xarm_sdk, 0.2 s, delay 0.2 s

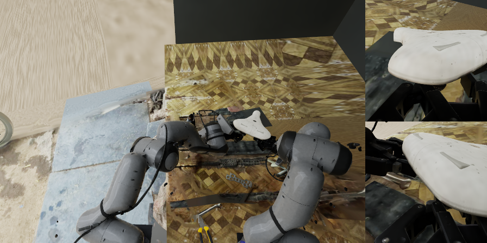R 581 -388 46, 67 68 -30, 67 -73 -16, 28. L 614 -297 63, 38 -87 -32, -89 -43 12, 50. Camera -86 19 1214, 55 4 -83, 4 -100 -2
right.set_servo_cartesian([580.8, -388.4, 45.5, -152.6, -70.0, 16.6])
right.set_gripper_position(264)
left.set_servo_cartesian([613.8, -297.0, 62.5, 158.9, -69.9, -44.2])
left.set_gripper_position(477)

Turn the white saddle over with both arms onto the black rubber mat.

right.set_servo_cartesian([580.5, -381.6, 53.3, -150.3, -71.4, 15.2])
right.set_gripper_position(4)
left.set_servo_cartesian([618.1, -292.3, 52.4, 161.2, -69.2, -45.6])
